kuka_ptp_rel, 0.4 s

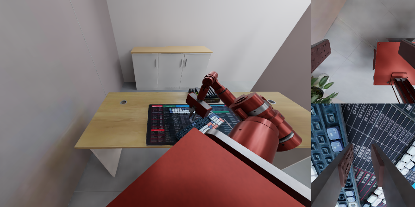R joints 118 -27 -90 -101 67 119 -68, 322 -572 60, 8 -2 -100, 98 -19 8, 24. L joints -123 -87 102 -110 -15 142 -20, 445 412 78, -2 0 -100, 0 -100 0, 94. Torso joints 589. Base. Head -40 40. Camera 93 -36 631, 59 -49 -64, -65 -76 0

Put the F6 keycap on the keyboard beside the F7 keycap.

R: PTP_REL {A1 21.35, A2 -5.51, A3 -10.37, A4 27.22, A5 -15.10, A6 2.61, A7 -0.75}
R: GRIP(22.2)
SET_base({forward 0.0, left 0.0, turn_left 0.07})
